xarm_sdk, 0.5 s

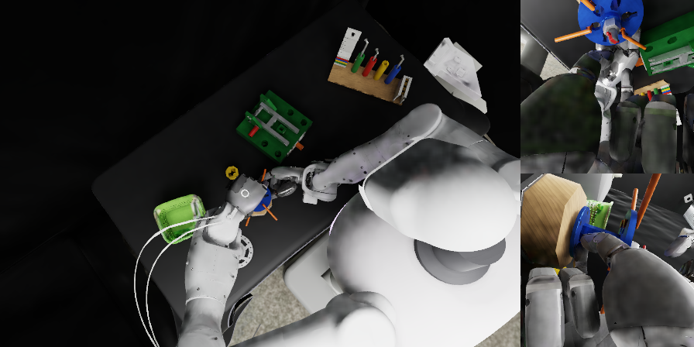R 353 172 62, -8 94 -34, -88 10 47, 0, tips -36 -92 188, -35 -96 188, -22 -78 94, -2 -80 88, 17 -86 79. L 353 184 179, 17 -21 -96, 53 -80 27, 20, tips -50 82 189, -49 111 190, -27 82 91, -7 83 86, 12 89 76. Camera 222 258 1208, 16 -11 -98, -59 -81 -1
right.set_servo_cartesian([353.1, 171.9, 61.7, 126.2, 54.8, -144.4])
right.set_gripper_position(0)
right.move_thumb(-35.8, -92.4, 188.0)
right.move_index(-35.4, -96.3, 188.0)
right.move_middle(-22.4, -78.3, 94.1)
right.move_ring(-2.3, -79.9, 88.4)
right.move_little(16.7, -85.5, 78.7)
left.set_servo_cartesian([353.4, 183.9, 178.9, 164.6, -1.4, 34.0])
left.set_gripper_position(178)
left.move_thumb(-49.5, 81.9, 188.9)
left.move_index(-49.3, 111.4, 189.8)
left.move_middle(-27.3, 81.9, 91.0)
left.move_ring(-7.3, 83.3, 86.2)
left.move_little(12.1, 88.7, 76.0)

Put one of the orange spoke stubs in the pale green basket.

right.set_servo_cartesian([353.3, 171.9, 61.8, 126.2, 54.8, -144.4])
right.move_thumb(-35.8, -92.2, 188.1)
left.set_servo_cartesian([276.6, 154.0, 145.0, 177.4, 0.4, 8.1])
left.set_gripper_position(182)
